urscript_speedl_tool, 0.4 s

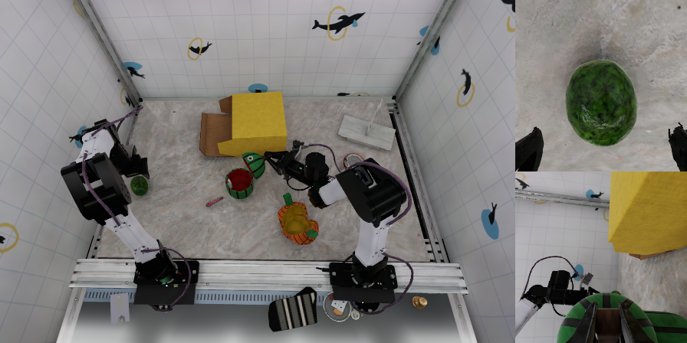R 11 806 527, -82 8 57, 13 99 6, 15. L -460 866 479, 1 100 -3, 97 -1 26, 86. Camera 946, -3 87 50, 100 3 0

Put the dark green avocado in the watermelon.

speedl(in_tool([0.000, 0.000, 0.000, 0.00, 0.00, 0.00]), a=5) # right
rq_move(255) # right
speedl(in_tool([0.008, -0.002, 0.062, 0.01, 0.04, -0.02]), a=5) # left
rq_move(16) # left
